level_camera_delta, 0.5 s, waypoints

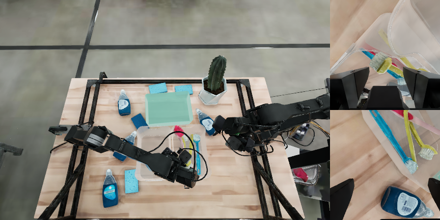R 247 757 211, -34 94 -7, -80 -25 54, 79. L 85 843 118, 44 87 24, -70 16 70, 55. Camera 928, -1 91 42, 100 1 0

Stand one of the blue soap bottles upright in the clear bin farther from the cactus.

R500500500500500500501 L413436520486501506501
